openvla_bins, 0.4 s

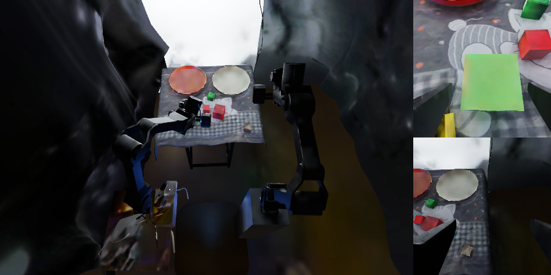R 250 -169 822, 3 -34 94, 100 0 -3, 86. L -70 -93 1060, 7 -19 98, 100 8 -5, 85. Camera 913, -2 -48 -88

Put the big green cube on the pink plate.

128 128 128 128 128 128 255 128 127 127 129 128 128 26
